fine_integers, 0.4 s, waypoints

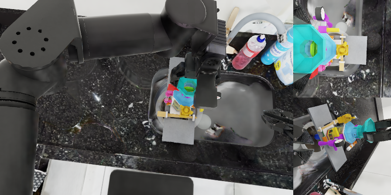R 359 -310 210, 42 71 -57, 86 -50 1, 10. L 427 -63 231, 0 -1 -100, -3 100 -1, 90. Camera 160 48 884, 31 4 -95, 12 -99 0
35892,-31034,21042,-21103,-12199,-11124,999,42681,-6257,23117,515,-31397,131,8976

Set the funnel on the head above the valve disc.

35888,-31012,21050,-21106,-12199,-11124,984,42800,-6238,23024,-601,-31451,7,7452
